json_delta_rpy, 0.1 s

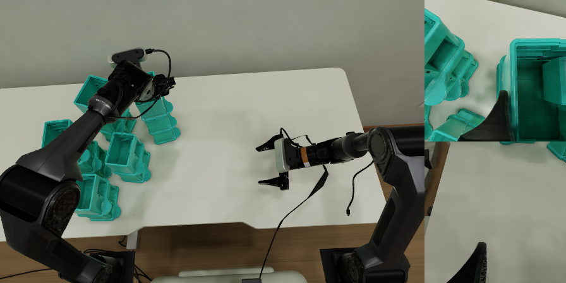R 278 -113 92, 0 86 -51, 100 0 0, 98. L 446 208 249, 47 14 -87, 28 -96 0, 69. Camera 25 8 852, 40 3 -91, -1 -100 -4

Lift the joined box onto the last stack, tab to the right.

{"left": {"position": {"x": 0.9, "y": 1.4, "z": -4.0}, "grip": 0.66}}
